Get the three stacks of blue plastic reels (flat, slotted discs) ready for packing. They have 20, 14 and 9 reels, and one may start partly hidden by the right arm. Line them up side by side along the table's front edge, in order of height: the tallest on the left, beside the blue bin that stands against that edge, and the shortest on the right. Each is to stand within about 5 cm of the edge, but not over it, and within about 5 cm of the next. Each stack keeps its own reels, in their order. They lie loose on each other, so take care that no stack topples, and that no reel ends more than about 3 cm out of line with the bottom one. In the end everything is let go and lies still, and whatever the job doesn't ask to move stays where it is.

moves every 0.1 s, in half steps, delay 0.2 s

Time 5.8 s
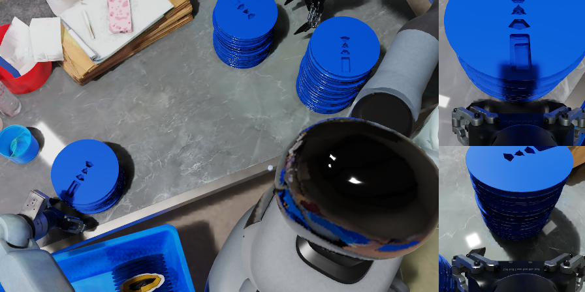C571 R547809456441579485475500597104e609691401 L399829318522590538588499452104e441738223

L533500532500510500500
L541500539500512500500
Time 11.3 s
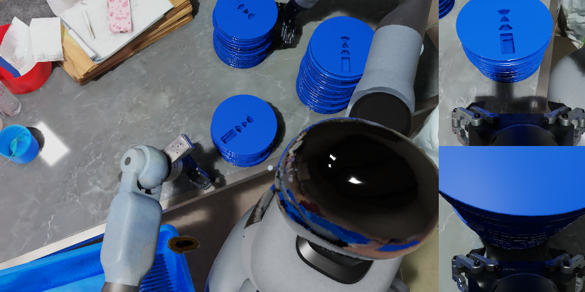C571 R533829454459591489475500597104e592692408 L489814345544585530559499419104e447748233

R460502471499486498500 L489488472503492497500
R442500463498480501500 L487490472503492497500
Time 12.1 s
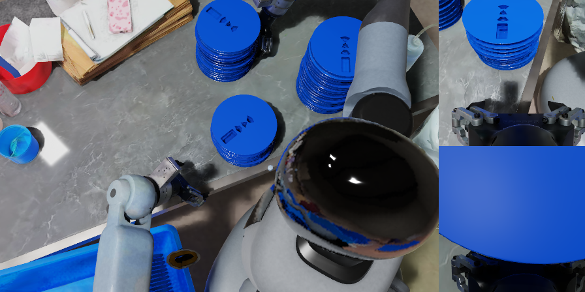C571 R514829441464591480452500588104e579691411 L484810333544582537566499425104e449746215

R438500443498476501500 L491488471503492497500
R441498443498476501500 L489488472502494499500
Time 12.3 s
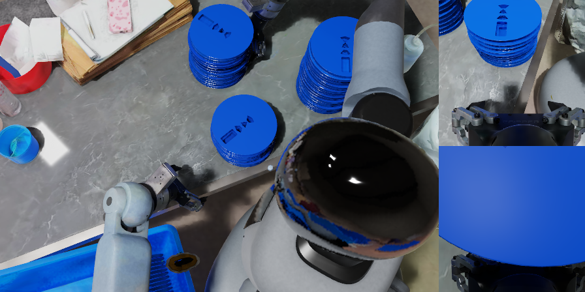C571 R508829437466591477445500584104e575691412 L482809330543581539569499427104e449745211

R441498443497476500500 L489488472502494499500e502482462
R441500443497478500500 L488488474503492497500
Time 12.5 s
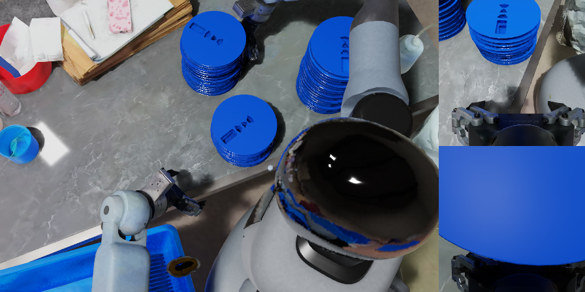C571 R503829432468591475439500579104e571691412 L481808327543581541570499429104e450744207

R441500443498478501500 L488490471502494499500
R448502442498478501500 L488490471502494499500
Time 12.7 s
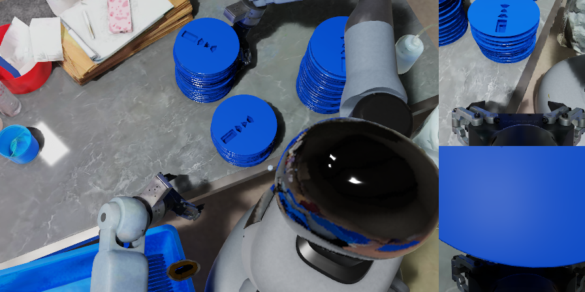C571 R497829427470591472433501574104e566691412 L480806325542580543572499431104e451743203

R447500438497476500500 L489488472502492499500
R448500436499476498500 L488488471502492499500
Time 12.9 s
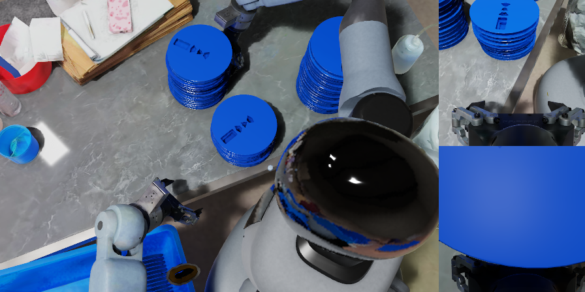C571 R492829423472591470427500569104e562691412 L478805322542580544574499432104e451741199

R448500436500476500500 L489488472502494499500
R451500437498476501500 L488488471502494499500
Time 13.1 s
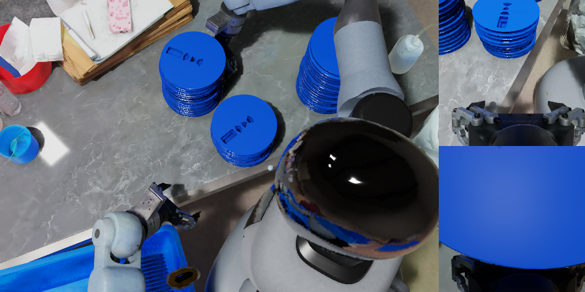C571 R487829417475591468422501563104e557691412 L477804319541579545576499434104e453740195

R453500435497476500500 L488488471502492499500
R457502434497476500500 L488490471503492500500
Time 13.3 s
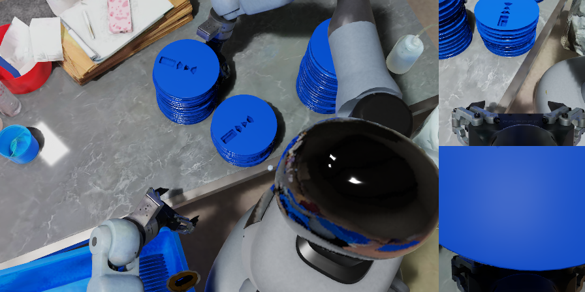C571 R482829412477591466417500556104e552691411 L476803316540579547577499436104e454738191

R460502434500474500500e460508490 L489490472503494500500
R466502432500474500500 L491488471502494499500e505468466
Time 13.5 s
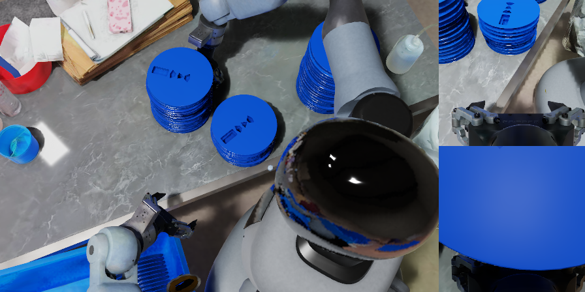C571 R477829405480591464413500549104e547692410 L474802313539578549579499438104e455736187

R466500424497474500500 L488488471502494499500e505464466
R474500420497472500500 L487490469500494500500
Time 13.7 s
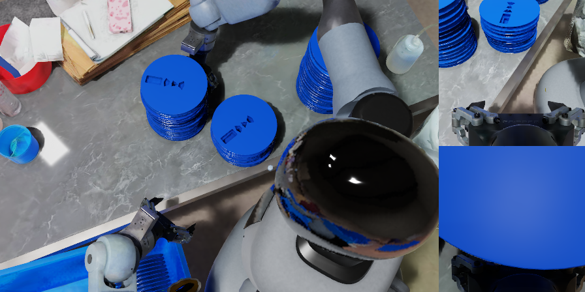C571 R474829400483591463409500541104e543692409 L474801310538578550580499440104e456733183

R479502420499472498500 L488488471500494500500
R488500418499474498500 L489488472500494500500
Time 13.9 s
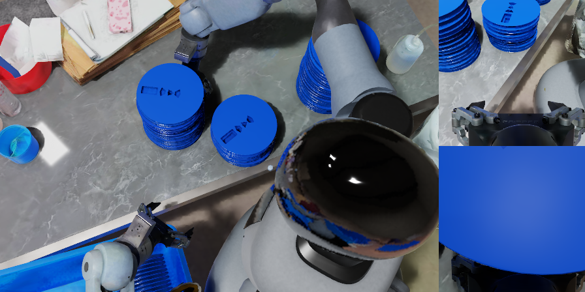C571 R471829393487591461405500533104e539692408 L472800307537578551581499442104e457730180

R492498417497474500500 L487488472500492500500
R504500418497478500500 L488488471502492499500
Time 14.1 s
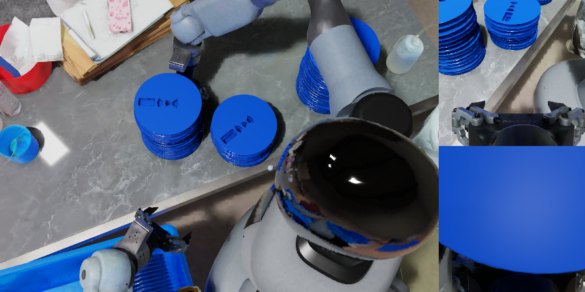C571 R469829386490591460403500524104e535692407 L471799304536578552583499444104e458727177

R509500418497480500500 L488488471500494500500
R513500429499484498500 L488490471500494500500
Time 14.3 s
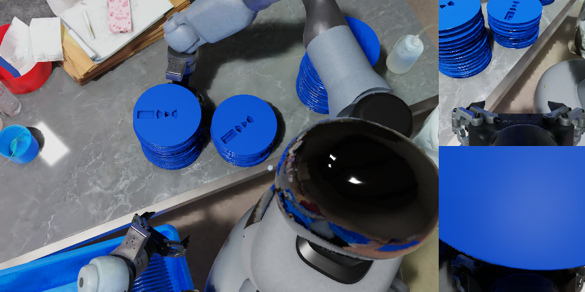C571 R468829379493591460401500516104e533691406 L470797301535577553584499446104e459724174

R516502439497486497500 L488488474501494502500
R515502456499490498500 L488490471500494500500
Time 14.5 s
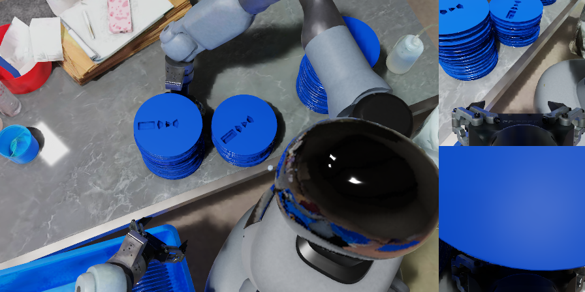C571 R469829373495591459401500511104e531691405 L468796299534577554585499448104e461721171

R514502467499492498500 L491488471500494500500
R513496494 L488490471500494500500
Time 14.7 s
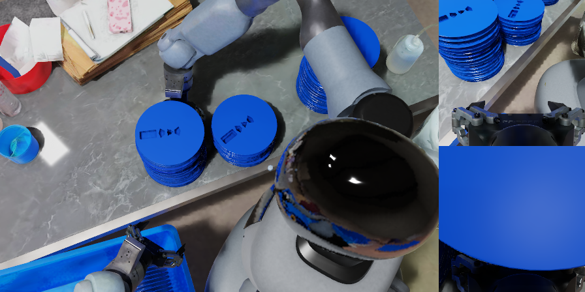C571 R470829369497591459400500508104e530690404 L467795296533577555587499450104e462717168

R511492517496498498500 L488490471500494500500
R508480528e522500510 L488490474
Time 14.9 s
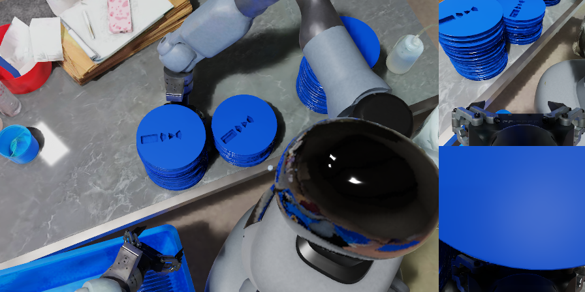C571 R471828367498591458400500506104e530690404 L466794293532577555588499452104e464713166

R503474529497502500500 L492492478498496501500
R500474518 L494494484
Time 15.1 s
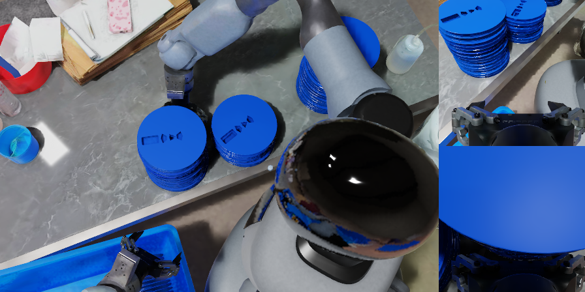C571 R472827370498590457400501506104e532690405 L464793290530577556589499454104e465710164

R499486511 L498496491
R501486507 L499498496500498500500
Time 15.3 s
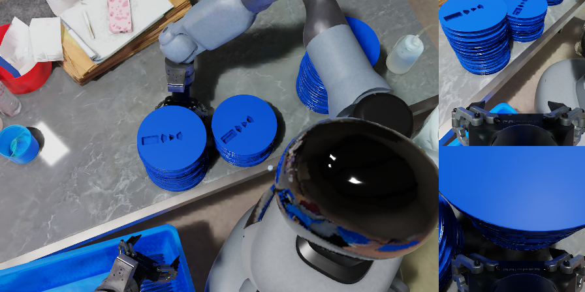C571 R472824372498590456400501506104e533689406 L464792288529577556589499455104e466708163

R503484503 L499498496
R501482502 L499498496
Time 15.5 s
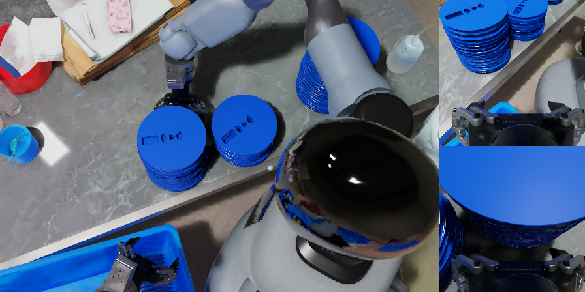C571 R472823373498590456400501506104e534688406 L464792288529577556589499455104e466707162

R504486499 L497498497
R504488499 L499498496
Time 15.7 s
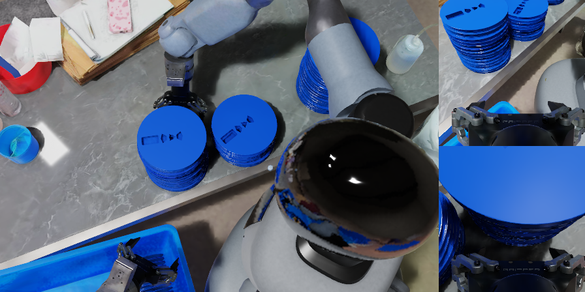C571 R471821373498590456400500506104e535687406 L463792287529578556590499455104e466706162

R506488500 L499498496
R506488500497500500500 L499500496
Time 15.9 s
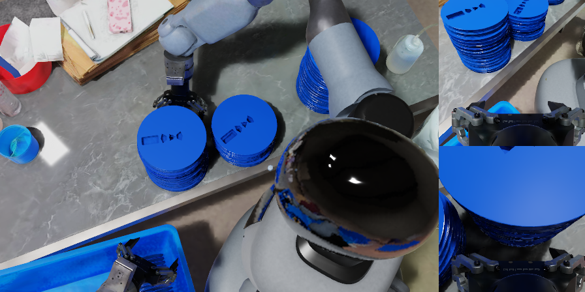C571 R471820374498590456400500506104e535687406 L463791287529577556590499455104e466705162

R504492502 L500500497500498500500
R503496500
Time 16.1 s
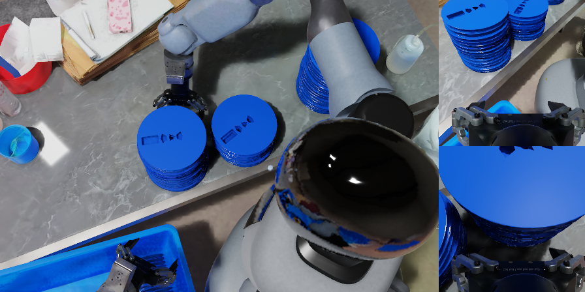C571 R471819374498590456400500506104e536686407 L463791287529577556590499455104e467705162

hold
hold
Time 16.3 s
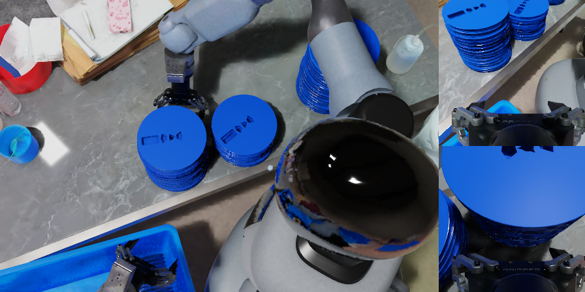C571 R472818374498589455400500505104e536686407 L463791286528577557590499456104e467705162

hold
hold
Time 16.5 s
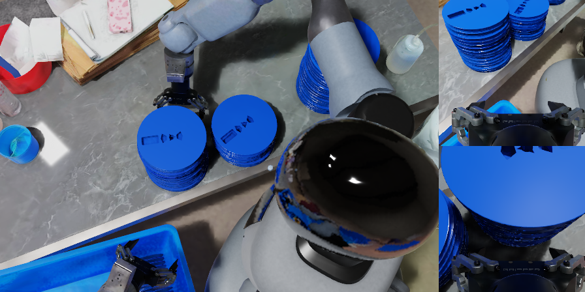C571 R472818374498589455400500506104e536686407 L463791286528577556590499456104e467705162

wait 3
R497484505499504498500
R492468512497508500500
R488442526494518502500
R495422531491526502500
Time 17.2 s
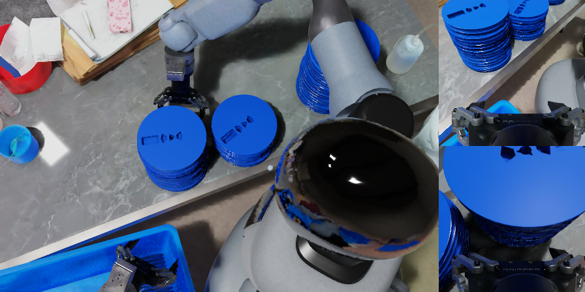C571 R471815375497589454400501509104e538684407 L463791286528577556590499456104e467705162

R512416529490532503500
R527418519488534505500
